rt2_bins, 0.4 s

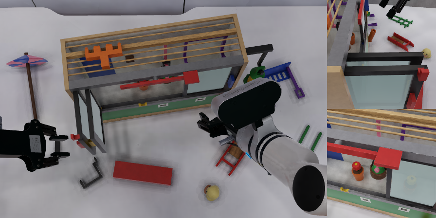R 362 -103 177, 54 26 -80, 43 -90 0, 54. L 298 201 178, 10 -66 -74, -99 -15 0, 26. Camera 156 4 868, 30 0 -96, -1 -100 0

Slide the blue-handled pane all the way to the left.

0 152 119 121 129 126 117 1 128 128 128 128 128 128 135
